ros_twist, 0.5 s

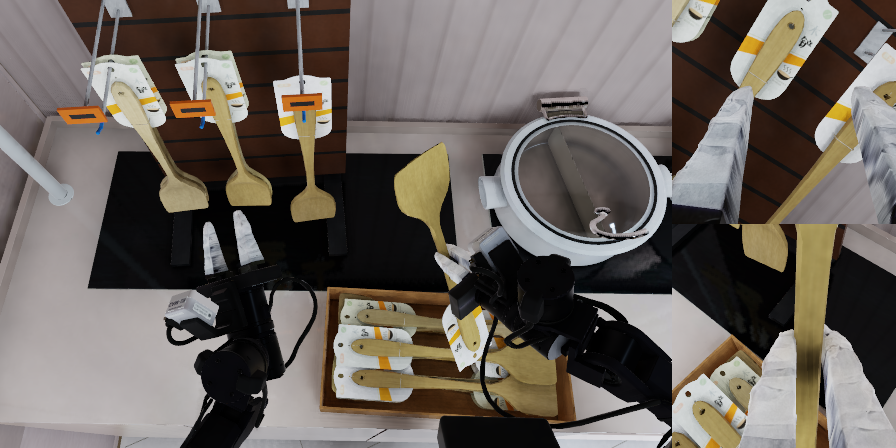R 339 16 372, 70 57 -42, 63 -78 -1, 15. L 335 314 452, 89 30 34, 5 -81 58, 49. Camera 72 161 1042, 42 2 -91, 3 -100 0

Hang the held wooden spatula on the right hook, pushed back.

right_twist: {linear: {x: 0.106, y: 0.121, z: 0.040}, angular: {x: 1.48, y: -0.03, z: -0.87}}
right_gripper: {position: 0.000}
left_twist: {linear: {x: -0.077, y: -0.042, z: -0.063}, angular: {x: -1.17, y: -0.15, z: -0.18}}
left_gripper: {position: 0.050}
